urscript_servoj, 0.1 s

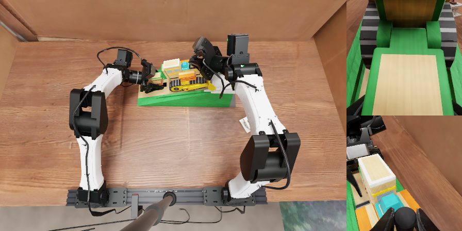R joints 3 105 87 -28 -43 -43, 478 -110 234, 51 69 -51, 85 -51 16, 17. L joints -9 142 106 -33 70 66, 481 16 74, -3 -95 -31, -100 2 2, 56. Camera 53 -33 850, 33 0 -95, -1 -100 0
servoj([0.0500, 1.8312, 1.5270, -0.4810, -0.7436, -0.7461]) # right
rq_move(204) # right
servoj([-0.1634, 2.4864, 1.8554, -0.5711, 1.2140, 1.1553]) # left
rq_move(93) # left

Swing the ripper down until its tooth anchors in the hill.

rq_move(255) # right
servoj([-0.1462, 2.4903, 1.8852, -0.6425, 1.2238, 1.1988]) # left
rq_move(92) # left
